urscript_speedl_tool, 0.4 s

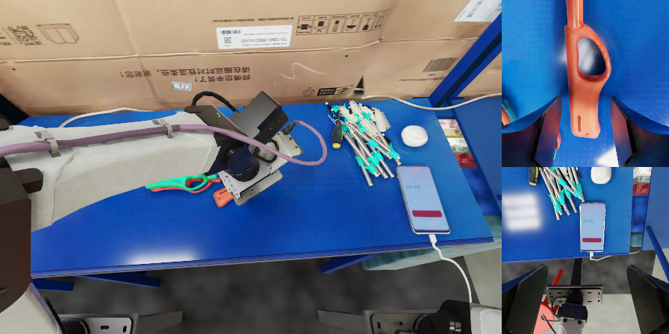R 357 238 220, 1 87 50, 100 -1 0, 87. L -20 536 224, 22 95 21, 50 7 -87, 52. Camera 557, 0 89 45, 100 0 0

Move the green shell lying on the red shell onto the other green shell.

speedl(in_tool([0.000, 0.000, 0.000, 0.00, 0.00, 0.00]), a=5) # right
rq_move(0) # right
speedl(in_tool([0.030, -0.013, -0.102, 0.03, 0.07, 0.01]), a=5) # left
rq_move(102) # left
